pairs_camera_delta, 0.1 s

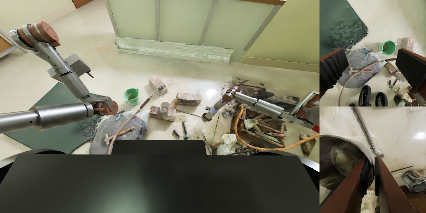R 422 66 891, 2 43 90, 69 -66 30, 8. L -443 -162 616, 0 20 98, 78 -62 12, 72. Base. Camera 930, 1 -48 -88

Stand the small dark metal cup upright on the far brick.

R: position x=-12 y=-68 z=+20 rotation rx=+3.5 ry=+7.5 rz=+13.5 grip=-8 | L: position x=+0 y=+0 z=+0 rotation rx=+0.1 ry=-0.1 rz=+0.0
